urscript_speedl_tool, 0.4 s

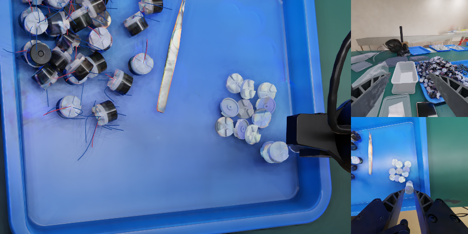R 450 661 51, 0 100 1, 100 0 -5, 18. L -9 529 203, 7 26 96, 100 2 -8, 83. Camera 726, 43 90 10, 90 -43 0

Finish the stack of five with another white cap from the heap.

speedl(in_tool([-0.005, -0.001, 0.015, 0.00, -0.01, 0.00]), a=5) # right
rq_move(228) # right
speedl(in_tool([0.000, 0.000, 0.000, 0.00, 0.00, 0.00]), a=5) # left
rq_move(0) # left
